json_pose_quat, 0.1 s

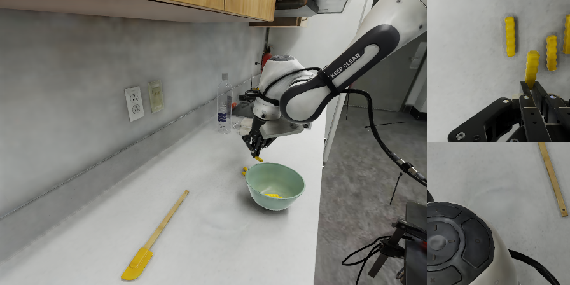R 666 -73 60, 17 -7 -98, 50 87 2, 9. Camera 362 540 456, 56 -68 -47, -77 -64 1
{"arm": {"position": [0.666, -0.073, 0.060], "rotation": [0.091, 0.257, 0.962, -0.014], "gripper": 0.009}}

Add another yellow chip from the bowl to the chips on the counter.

{"arm": {"position": [0.669, -0.071, 0.041], "rotation": [0.092, 0.289, 0.952, -0.028], "gripper": 0.000}}
